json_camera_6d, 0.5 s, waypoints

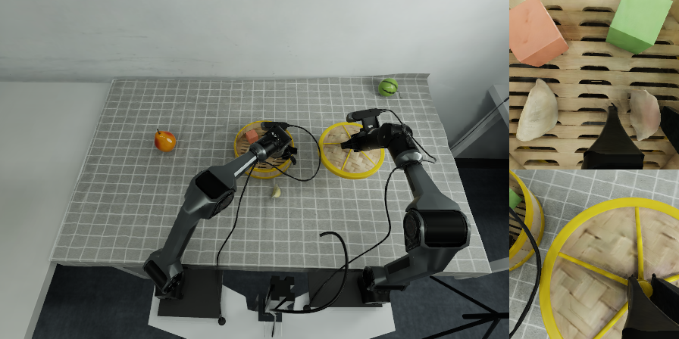R 322 -86 926, -10 0 99, 97 -21 10, 15. L 74 -56 1046, 3 16 99, 100 7 -5, 44. Camera 942, -1 -47 -88
{"right": {"position": [0.322, -0.086, 0.926], "rotation": [-0.213, -0.977, -0.023, 0.972, -0.214, 0.099], "gripper": 0.015}, "left": {"position": [0.074, -0.056, 1.046], "rotation": [0.076, -0.984, 0.159, 0.997, 0.069, -0.046], "gripper": 0.044}}

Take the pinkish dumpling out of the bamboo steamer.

{"right": {"position": [0.322, -0.086, 0.926], "rotation": [-0.214, -0.977, -0.022, 0.972, -0.215, 0.098], "gripper": 0.000}, "left": {"position": [0.076, -0.057, 1.047], "rotation": [0.074, -0.987, 0.142, 0.997, 0.067, -0.048], "gripper": 0.027}}
